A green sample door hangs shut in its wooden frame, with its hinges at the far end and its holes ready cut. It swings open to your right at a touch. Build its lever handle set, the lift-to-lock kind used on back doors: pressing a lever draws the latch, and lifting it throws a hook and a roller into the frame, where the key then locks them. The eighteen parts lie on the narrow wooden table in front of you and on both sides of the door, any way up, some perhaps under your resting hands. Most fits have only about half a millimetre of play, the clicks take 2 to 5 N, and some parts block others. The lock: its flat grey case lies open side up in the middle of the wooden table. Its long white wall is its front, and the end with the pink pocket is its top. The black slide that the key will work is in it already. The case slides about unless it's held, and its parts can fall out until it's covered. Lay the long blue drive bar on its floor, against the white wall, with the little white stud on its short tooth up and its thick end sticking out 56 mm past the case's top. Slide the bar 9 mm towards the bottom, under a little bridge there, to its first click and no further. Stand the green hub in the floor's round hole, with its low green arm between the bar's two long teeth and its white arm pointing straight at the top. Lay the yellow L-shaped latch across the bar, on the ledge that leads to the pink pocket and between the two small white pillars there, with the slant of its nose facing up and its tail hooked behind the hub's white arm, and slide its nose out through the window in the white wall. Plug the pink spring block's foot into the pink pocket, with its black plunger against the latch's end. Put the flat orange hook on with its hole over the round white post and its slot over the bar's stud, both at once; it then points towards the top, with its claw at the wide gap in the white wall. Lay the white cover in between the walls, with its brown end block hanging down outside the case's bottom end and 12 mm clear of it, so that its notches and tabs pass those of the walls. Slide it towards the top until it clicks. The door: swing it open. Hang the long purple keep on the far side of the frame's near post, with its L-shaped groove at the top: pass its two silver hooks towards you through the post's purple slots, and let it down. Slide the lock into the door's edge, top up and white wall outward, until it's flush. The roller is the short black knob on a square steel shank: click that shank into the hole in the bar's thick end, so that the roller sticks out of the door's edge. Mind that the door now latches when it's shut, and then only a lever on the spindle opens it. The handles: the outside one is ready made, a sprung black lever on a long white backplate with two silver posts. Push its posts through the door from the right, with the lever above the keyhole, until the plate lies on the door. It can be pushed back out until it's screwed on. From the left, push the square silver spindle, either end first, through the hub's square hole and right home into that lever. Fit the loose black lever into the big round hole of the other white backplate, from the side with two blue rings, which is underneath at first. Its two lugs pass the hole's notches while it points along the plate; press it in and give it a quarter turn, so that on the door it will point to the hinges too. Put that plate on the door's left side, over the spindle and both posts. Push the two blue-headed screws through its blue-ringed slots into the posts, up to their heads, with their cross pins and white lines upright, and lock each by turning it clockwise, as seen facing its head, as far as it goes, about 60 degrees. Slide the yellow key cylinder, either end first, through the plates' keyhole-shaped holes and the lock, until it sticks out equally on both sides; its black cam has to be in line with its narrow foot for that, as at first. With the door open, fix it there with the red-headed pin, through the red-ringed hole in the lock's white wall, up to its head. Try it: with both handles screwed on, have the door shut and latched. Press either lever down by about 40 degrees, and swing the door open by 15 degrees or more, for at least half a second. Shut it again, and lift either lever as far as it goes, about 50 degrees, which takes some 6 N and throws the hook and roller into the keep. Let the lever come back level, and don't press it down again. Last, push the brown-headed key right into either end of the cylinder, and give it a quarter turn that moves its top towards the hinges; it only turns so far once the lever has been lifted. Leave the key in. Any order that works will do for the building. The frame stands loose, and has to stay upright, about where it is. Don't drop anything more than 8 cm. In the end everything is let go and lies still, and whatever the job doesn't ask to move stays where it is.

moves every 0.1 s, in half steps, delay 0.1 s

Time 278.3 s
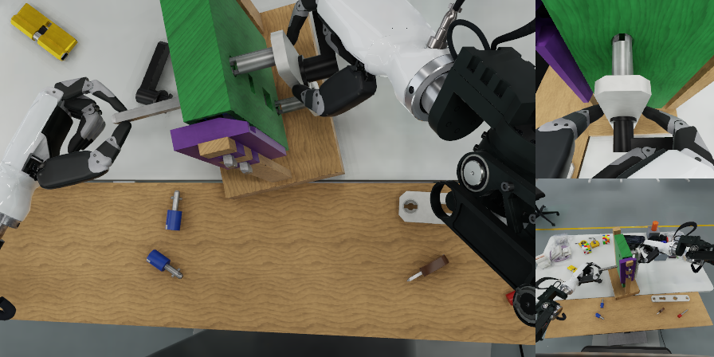C577 R473650292427568490484498599037e547586221 L429657283598512518481501598009e358648185

R486498495
R486498495
R483498493
R486498495
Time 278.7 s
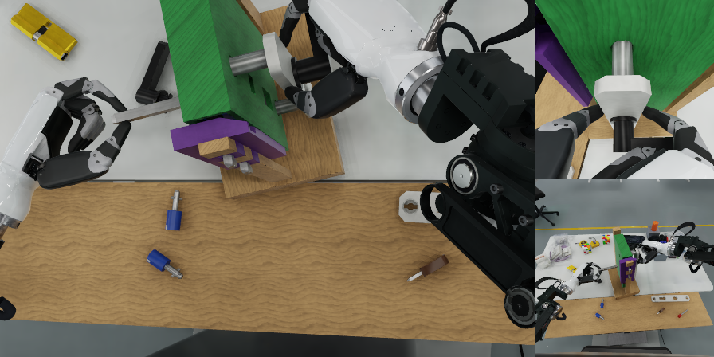C577 R471650291427568490484498599037e547586221 L429657283598512518481501598009e358648185

R486498495
R483498493
R486498495
R486498495
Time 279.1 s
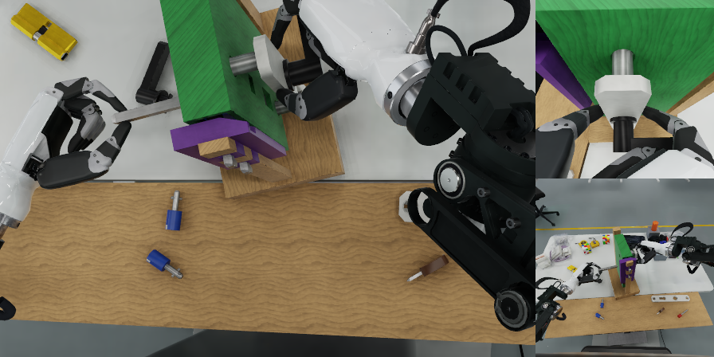C577 R469650291427568490484498599037e546586222 L429657283598512518481501598009e358648185

R483498493
R486498495
R486498495
R483498493
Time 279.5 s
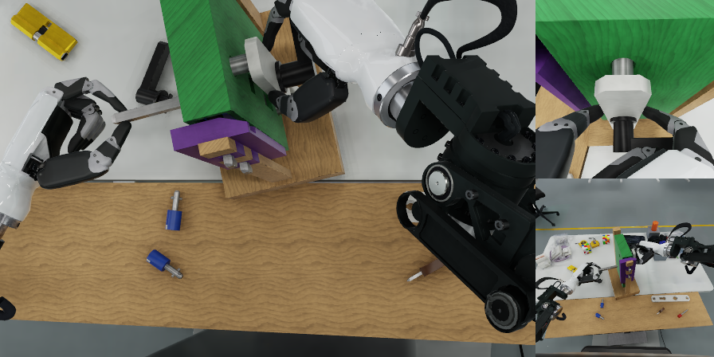C577 R467650291427568490484498599037e545586222 L429657283598512518481501598009e358648185

R486498495
R486498495
R483498493
R485498493
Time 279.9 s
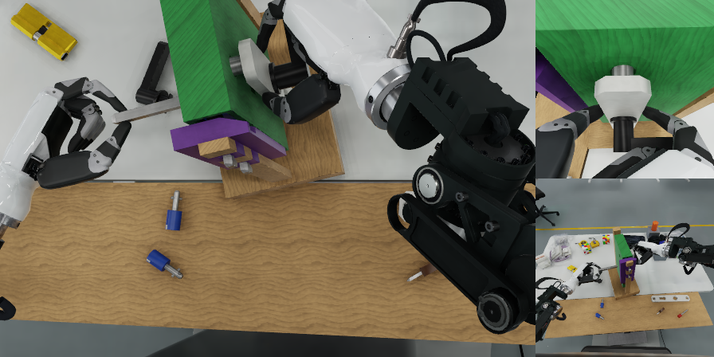C577 R466650290427568490484498599037e544586223 L429657283598512518481501598009e358648185

R488498495
R485498493
R481498494
R500500500500500500490
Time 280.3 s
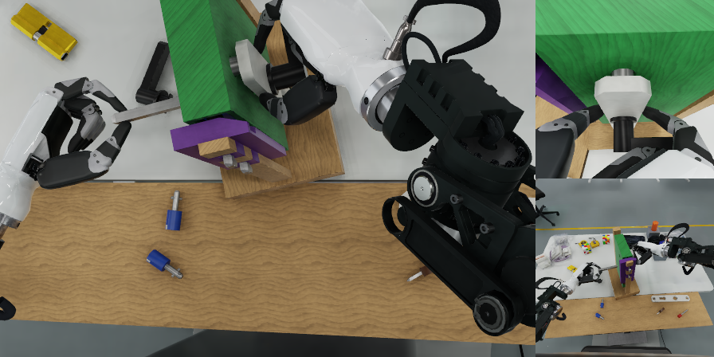C577 R465650290428568490485498599037e544586223 L429657283598512518481501598009e358648185

R500500500
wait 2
R500500500
R498500500
R496500500
R494500501
R494500501
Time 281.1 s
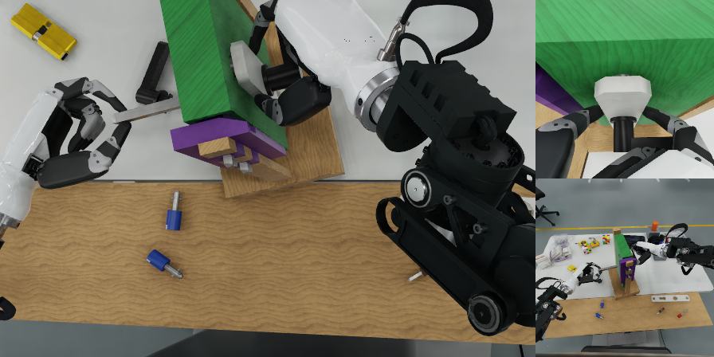C577 R464651290428568490485498599037e544586223 L429657283598512518481501598009e358648185

R492500501
R494500501
R496500500
hold
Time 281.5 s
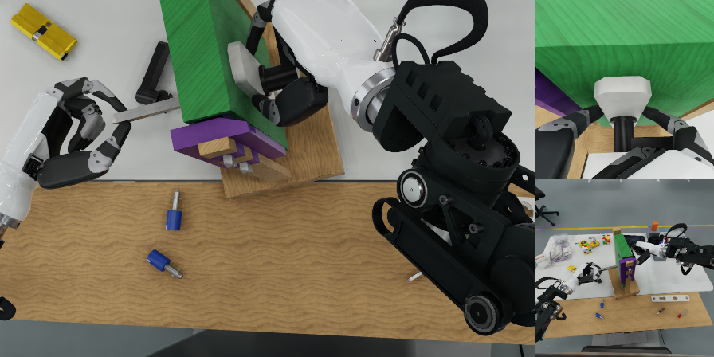C577 R464651290428568490484498599037e543587223 L429657283598512518481501598009e358648185

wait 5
L504502502498500498496
L508502503
R496498500 L508500501498502498496
L508500501498502496496
L510502503
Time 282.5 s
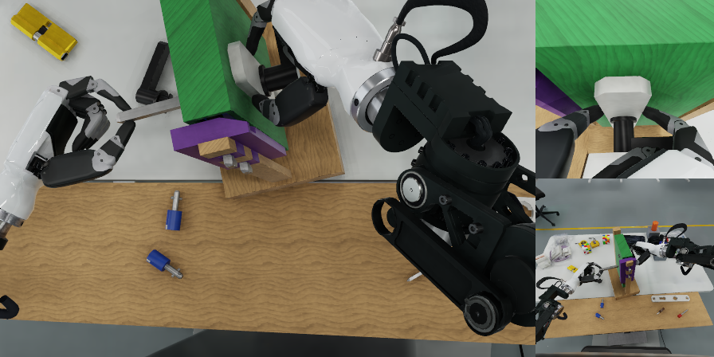C577 R464651290428568490485498599037e543586223 L430657283598510518482503598009e359648186

L510500501498500498496
L504500502
hold
hold
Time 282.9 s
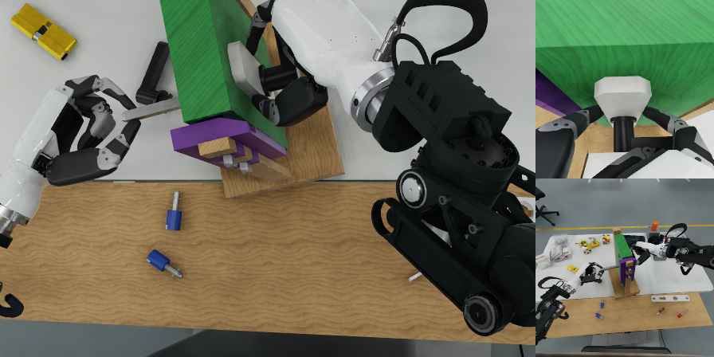C577 R464651290428568490485498599037e543586223 L431657284598509518482504598009e360649186

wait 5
L502500500500502498496
hold
L504500500
L504500500
L504500502
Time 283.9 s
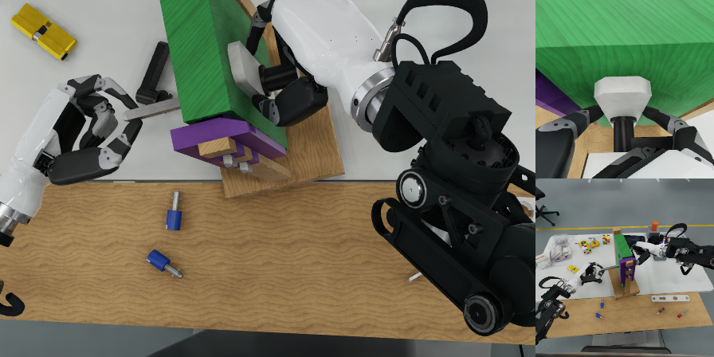C577 R464651290428568490485498599037e543586223 L432657284598509517483505598009e360649187

L504500502
L506500501
L506500501
L506500501
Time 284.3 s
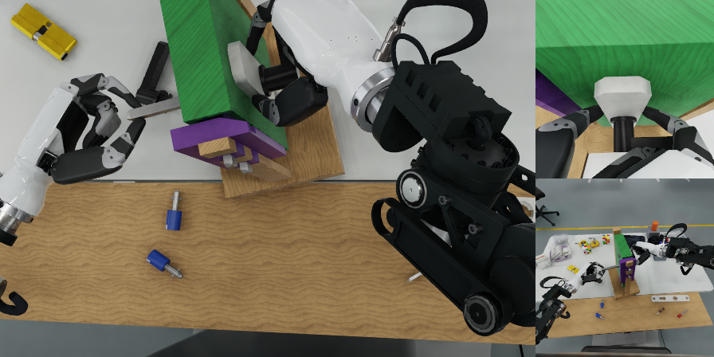C577 R464651290428568490485498599037e543586223 L433657284598509517483505598009e361649187

L504502500
L504502500
L504502502
L506500501
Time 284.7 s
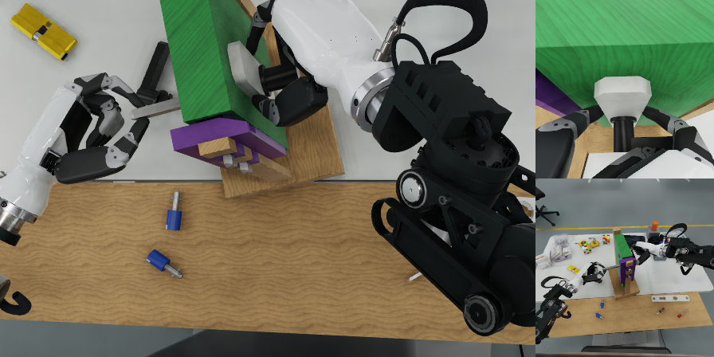C577 R464651290428568490485498599037e543586223 L434657284598508517483505598009e361649187

L506500501
L506500501
L504500502
L504502502
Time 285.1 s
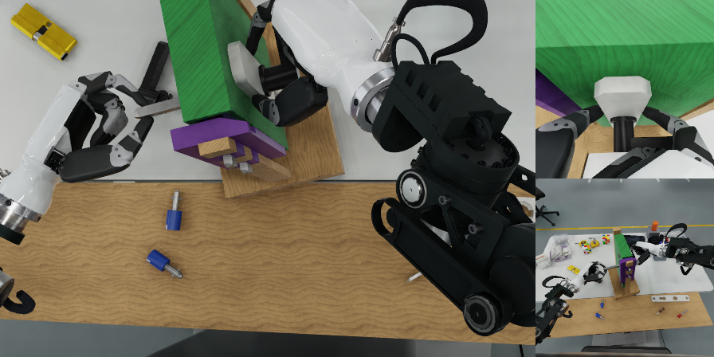C577 R464651290428568490485498599037e543586223 L435657284598508517483505598009e362650188

L504502502
L506502501
L508502501
L510502501
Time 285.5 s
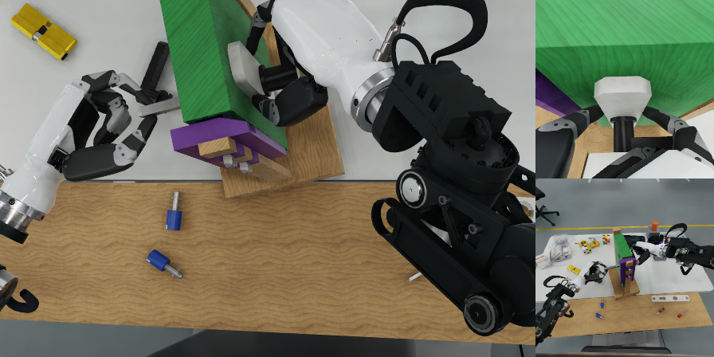C577 R464651290428568490485498599037e543586223 L436657284598509517483505598009e363650188

L510500501
L512500503
L514500503
L508502501
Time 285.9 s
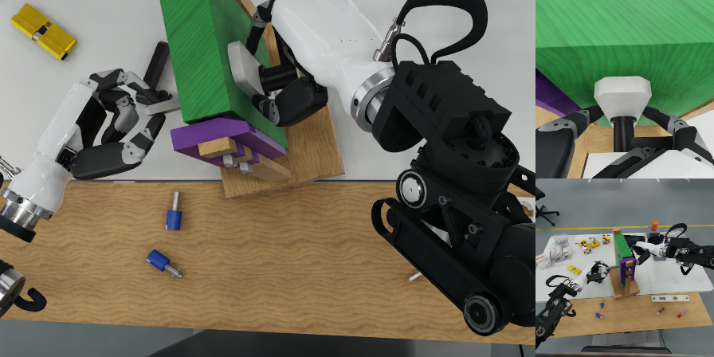C577 R464651290428568490485498599037e543586223 L439657285598509517483505598009e364651189

L508502501
L510502503
L510500503
L510500503
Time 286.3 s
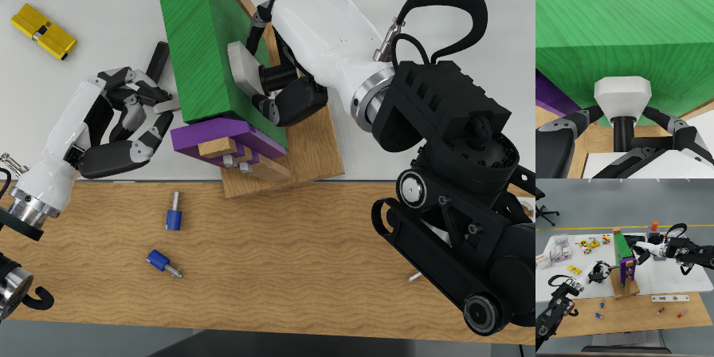C577 R464651290428568490485498599037e543586223 L441657285598508517483505598009e365651190

L512500503
L512502503e497498512
L512502503e495496514
L512500503
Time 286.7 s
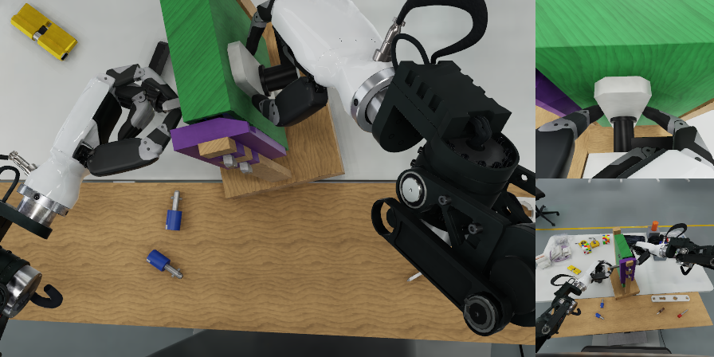C577 R464651290428568490485498599037e543586223 L443657286598509517483505598009e366651192

L512500503
L512502503
L512502503
L510502503
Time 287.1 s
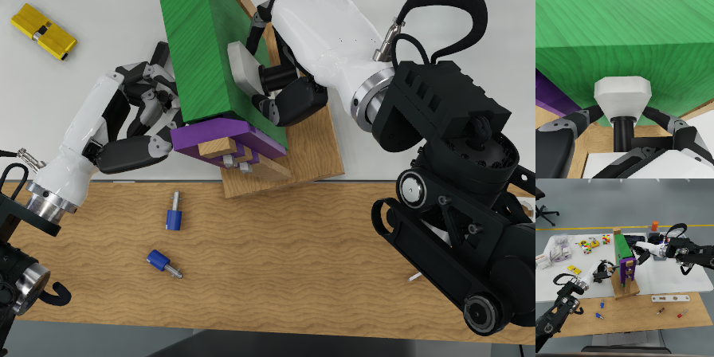C577 R464651290428568490485498599037e543586223 L446657286598508517483505598009e367651193

L510502503
L512502503e495496514
L510502503e493494515
L506500501
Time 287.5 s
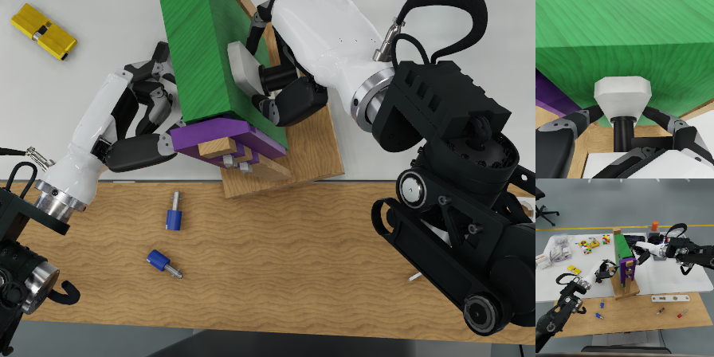C577 R464651290428568490485498599037e543586223 L448657287598508517483505598009e367651195

L504500502
L504502502
L504502502
L504502502
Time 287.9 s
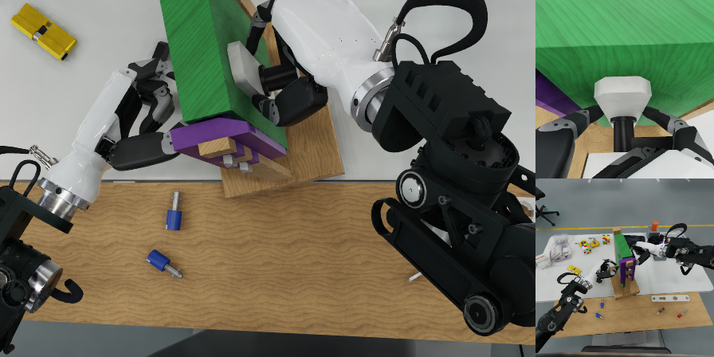C577 R464651290428568490485498599037e543586223 L449657287598508517483505598009e367651196

L504500500
L504500500e491494511
L500500500
hold
